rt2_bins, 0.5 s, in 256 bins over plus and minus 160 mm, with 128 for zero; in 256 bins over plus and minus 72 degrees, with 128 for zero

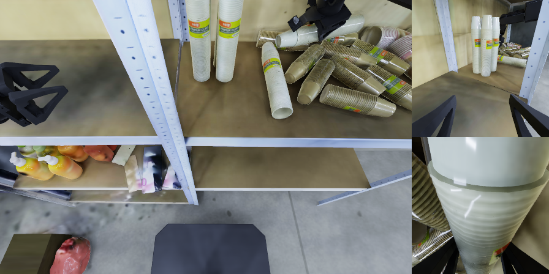R 782 -323 76, 32 -27 -91, 92 32 22, 47. L 497 326 144, 57 -82 1, -82 -57 0, 68. Base. Camera 217 23 406, 49 0 -87, 0 -100 0

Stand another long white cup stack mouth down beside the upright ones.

0 113 134 137 133 128 125 162 128 128 128 128 128 128 81 128 128 128
